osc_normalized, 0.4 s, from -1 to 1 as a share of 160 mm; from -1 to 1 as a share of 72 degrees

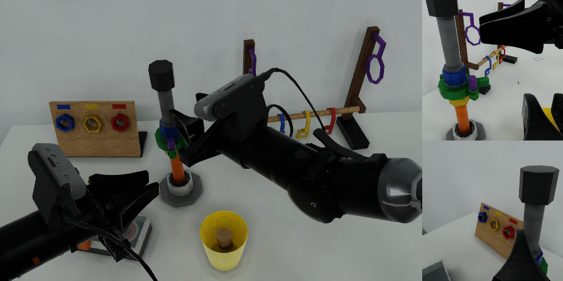R 403 72 245, 73 68 -9, 68 -73 -1, 45. L 297 132 206, 61 -77 -16, -78 -62 -1, 19. Camera 10 33 579, 70 2 -71, -1 -100 -4

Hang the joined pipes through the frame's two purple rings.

[-0.002, 0.000, -0.001, 0.000, 0.000, 0.000, 0.09, -0.004, 0.000, 0.005, 0.000, 0.000, 0.000, 0.60]
